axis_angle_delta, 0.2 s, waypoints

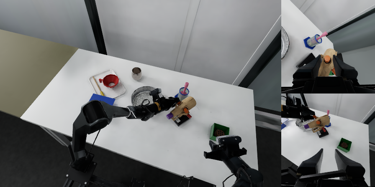R 225 -279 210, 70 31 -65, 41 -91 0, 33. L 413 -62 166, 74 -58 -34, -6 -56 83, 36. Camera -109 -50 928, 55 19 -82, 33 -95 -1

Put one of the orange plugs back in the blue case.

right position: 0.0 0.0 0.0; rotation: 0.51 0.58 -0.64 0.1; gripper: 3.3
left position: 0.2 -0.6 -0.3; rotation: -0.73 0.23 0.65 0.3; gripper: 3.6
